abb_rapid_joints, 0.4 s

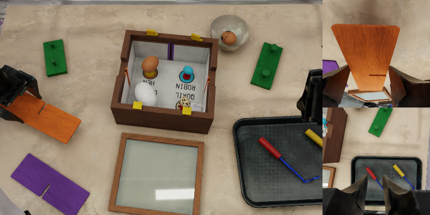R joints -4 60 67 -51 -6 -6, 275 -311 242, 70 4 -71, 7 -100 1, 29. L joints 15 117 89 -64 0 -48, 349 369 60, -3 -1 -100, 89 -46 -2, 75. Camera 0 2 855, 40 0 -92, -1 -100 0
T_ROB_R: MoveAbsJ [-3.6,60.2,66.6,-51.5,-5.7,-6.0], vmax, fine, tool0;
T_ROB_R: g_MoveTo 29.5;
T_ROB_L: MoveAbsJ [14.6,116.5,89.4,-64.2,0.4,-47.6], vmax, fine, tool0;
T_ROB_L: g_MoveTo 75.5;

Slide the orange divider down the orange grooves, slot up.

T_ROB_R: g_MoveTo 29.9;
T_ROB_L: MoveAbsJ [12.9,107.7,79.2,-59.1,3.2,-49.4], vmax, fine, tool0;
T_ROB_L: g_MoveTo 64.5;
